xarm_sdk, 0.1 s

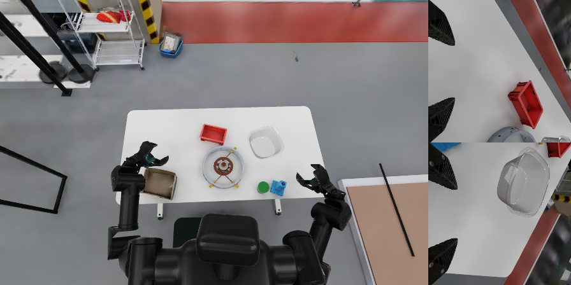R 406 -462 107, 74 17 -65, 44 -86 27, 79. L 530 294 87, 58 -48 -66, -70 -70 -11, 85. Camera 69 41 1227, 41 -2 -91, -2 -100 2
right.set_servo_cartesian([405.7, -462.2, 106.8, 157.5, -45.3, 43.5])
right.set_gripper_position(708)
left.set_servo_cartesian([530.0, 294.3, 87.0, -170.8, -47.8, -51.8])
left.set_gripper_position(760)

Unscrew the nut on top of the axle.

right.set_servo_cartesian([404.9, -460.3, 134.8, 158.9, -44.7, 43.6])
right.set_gripper_position(551)
left.set_servo_cartesian([519.8, 270.5, 99.9, -168.9, -44.8, -58.1])
left.set_gripper_position(671)
